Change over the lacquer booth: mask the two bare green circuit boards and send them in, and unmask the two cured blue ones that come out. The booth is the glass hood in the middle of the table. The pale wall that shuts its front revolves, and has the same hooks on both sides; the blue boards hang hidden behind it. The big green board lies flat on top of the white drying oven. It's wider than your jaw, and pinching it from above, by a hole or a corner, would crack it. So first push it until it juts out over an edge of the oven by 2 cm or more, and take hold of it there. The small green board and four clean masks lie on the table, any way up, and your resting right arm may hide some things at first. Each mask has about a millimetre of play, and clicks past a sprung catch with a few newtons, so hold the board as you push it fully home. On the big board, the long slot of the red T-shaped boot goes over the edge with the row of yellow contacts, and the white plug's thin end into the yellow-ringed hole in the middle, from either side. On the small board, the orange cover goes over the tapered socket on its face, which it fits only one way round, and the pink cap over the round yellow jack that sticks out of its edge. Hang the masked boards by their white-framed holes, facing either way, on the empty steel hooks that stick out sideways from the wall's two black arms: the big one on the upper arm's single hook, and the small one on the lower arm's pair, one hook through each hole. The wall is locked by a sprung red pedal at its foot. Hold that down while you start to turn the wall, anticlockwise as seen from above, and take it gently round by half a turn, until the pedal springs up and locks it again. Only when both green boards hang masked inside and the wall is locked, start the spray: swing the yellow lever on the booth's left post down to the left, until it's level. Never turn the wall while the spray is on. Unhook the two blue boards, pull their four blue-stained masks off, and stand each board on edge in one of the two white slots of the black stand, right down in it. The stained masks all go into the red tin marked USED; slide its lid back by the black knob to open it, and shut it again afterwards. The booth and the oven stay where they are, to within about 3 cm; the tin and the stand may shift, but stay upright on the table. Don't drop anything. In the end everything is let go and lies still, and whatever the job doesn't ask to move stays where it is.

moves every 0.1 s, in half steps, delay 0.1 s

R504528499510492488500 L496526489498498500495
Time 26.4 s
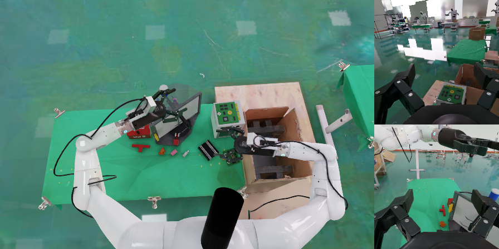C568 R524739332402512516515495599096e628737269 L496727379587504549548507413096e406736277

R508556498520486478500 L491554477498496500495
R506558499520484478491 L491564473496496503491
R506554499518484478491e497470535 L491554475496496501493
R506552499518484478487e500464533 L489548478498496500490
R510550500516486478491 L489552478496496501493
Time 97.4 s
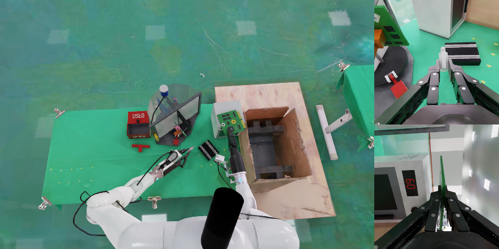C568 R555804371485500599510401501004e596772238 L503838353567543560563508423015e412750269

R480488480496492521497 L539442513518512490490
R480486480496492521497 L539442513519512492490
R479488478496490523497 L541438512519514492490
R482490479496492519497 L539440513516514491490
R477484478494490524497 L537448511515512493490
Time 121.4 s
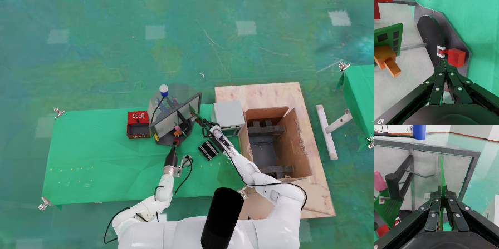C568 R516808390443516581581489558004e603760275 L480851370509556582494583444000e434770252

R486510489
R488508490
R490508492
R490508490
R490508492
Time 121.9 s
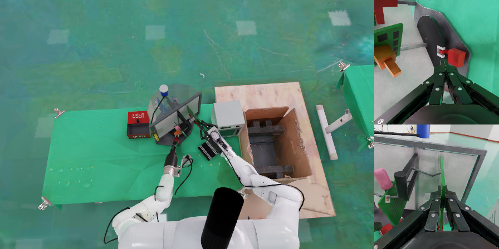C568 R513810388443516581580489559004e602761273 L480851370509556582494583444000e434770253

R491506494
R491506494
R492506491
R492508491
R493508493
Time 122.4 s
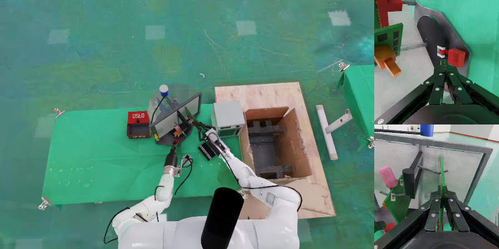C568 R511811387443516581580490559004e600763273 L480851370509556582494583444000e434770253

R495506495
R497504496
R500504498
R500504498
R500504498
R500504498
R500504498
R500504498
hold
R500502498500498500525
R500502498500498500525
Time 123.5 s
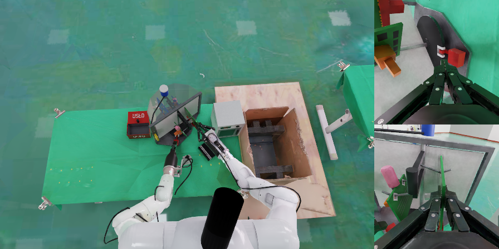C568 R510812386443516581580490559006e599763272 L480851370509556582494583444000e434770253

R502498502502500500520
R502498502502500500506
hold
hold
hold
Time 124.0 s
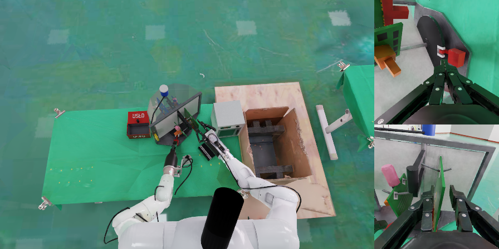C568 R510812386443515581580489559027e599763273 L480851370509556582494583444000e434770253

hold
hold
R515496481
R529494460
R542496453
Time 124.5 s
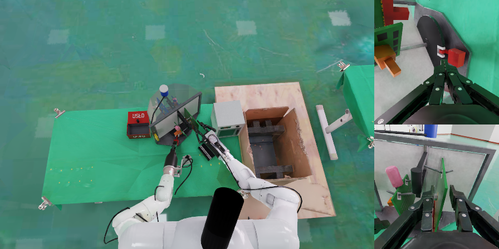C568 R511811382442514580580489560027e602762271 L480851370509556582494583444000e434770253

R544496455
R525490460499498504500
R509490466498494509500
R493486473499492506500
R488486482501492504500
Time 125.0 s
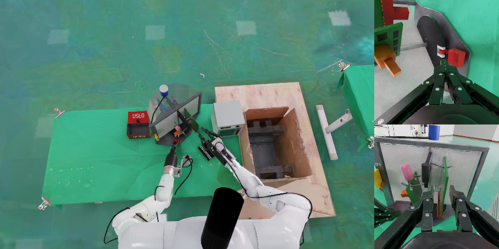C568 R515808372439513578578494562027e609760265 L480851370509556582494583444000e434770253

R485486487499492506496
R486490491499494504500
R489492496500496502500
R487492496501496504500
R490494500501496504500
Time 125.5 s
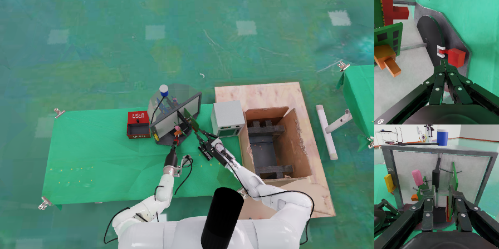C568 R512806370434511575575498566024e610759268 L480851370509556582494583444000e434770253

R488492500500496502500
R488492502500496502500
R488494502
R489494504500496502500
R489494504
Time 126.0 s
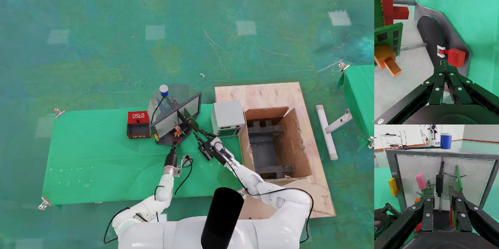C568 R509804371432509573573500569024e609758270 L480851370509556582494583444000e434770253

R495496505
hold
hold
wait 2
R491502506 L501512506
R484504513 L503522514
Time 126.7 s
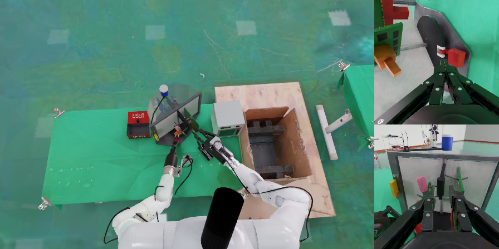C568 R508804372431509572572500569024e608758272 L480852370509556582494583444000e435771253

R483500516 L505522517
R486500513 L505516515
R488502513 L504516509
R490502512 L503516505
R490500510 L503512504e509500515
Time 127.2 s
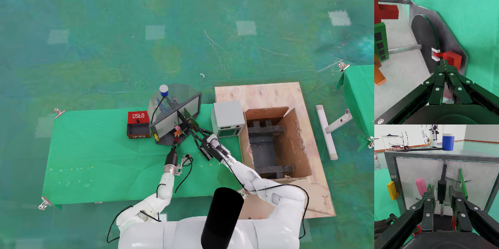C568 R504804375431509572572500569024e605759274 L480857373509556582494583444000e438771255

R490500510 L502512502e505498515
R490502510 L500514500
R490502510 L500516498
R495500505 L502516498
L502516498
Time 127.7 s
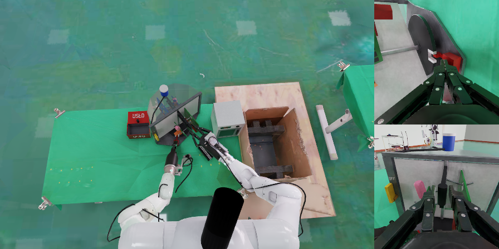C568 R502804377431509572572500569024e602760276 L480860373509556583494583445000e439772256

L502510498
L501508496
R505500505 L501508496
R510500508 L501508496
R514500511 L501508494
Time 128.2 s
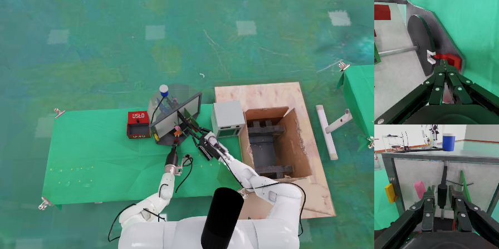C568 R502804378431509572572500569024e602759276 L481860374509555583494583445000e440772257

R517500513 L501508494e498496513
R522500518 L501508494e499496515
R522500520 L501508494
R520500520 L499506494
R518498519 L499506494
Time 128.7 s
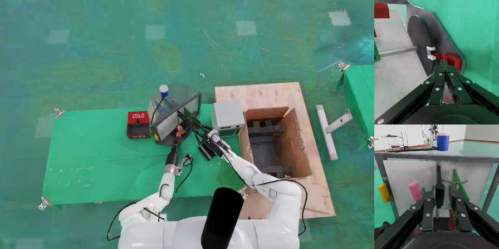C568 R506805381431509572572500569024e602758278 L481860374509555583494583445000e440771258

R513498516 L501508494
R509498515 L501508494
R507498513 L499506494
R507498513 L499506494
R506498511 L499506494e498496513
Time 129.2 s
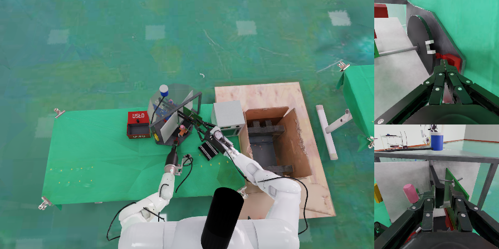C568 R509805385431509572572500569024e602756281 L481860374509555583494583445000e439771258

R506498511 L499506494e498496513
R504498511 L499506494
R505498513 L501506494
R504498507 L499506494
L499506494
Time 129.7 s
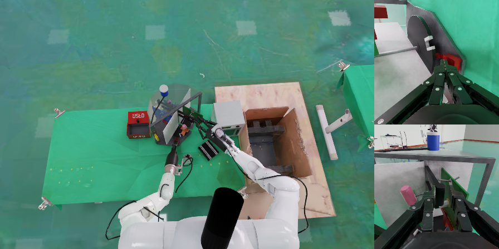C568 R511805388431509572572500569024e601756282 L481860374509555583494583445000e439771259

L501506494
L501506494
L499506494
L499506494
L499506494
L501506494
L499506494
L499506494
L499506494
L501506494
L501506494
R509498486 L499496494
R521496471 L499484494
R534500467 L498464488498498500500
R539502468 L496450480
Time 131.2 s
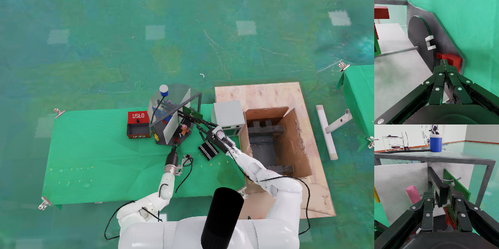C568 R513804383431508572572500570024e604756279 L481857372508557582493583444000e438770259

R523522463495506497500 L490464482497484496500
R508544460493514495500 L480486482491470496500
R499558453489516498500 L489496486489466494500
R497558456490514500500 L491498494488464492500
R496554460494512499504 L487498498484466491500e554500544
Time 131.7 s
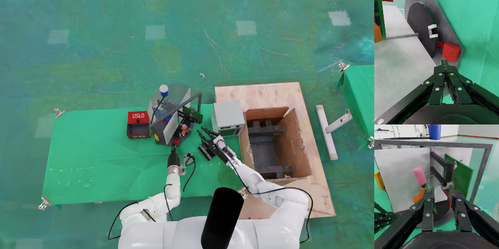C568 R515812374437513577577499563024e607760269 L477854367494562578507578438000e442771260

R497552462496510499500 L489498498482468489500e544490557
R500546467496508501500 L488494500482470489500
R501540473498508500500 L493496497481470487500
R500530480498508500500 L491490498481470487500
R498526480498506500500 L491486494479472486500
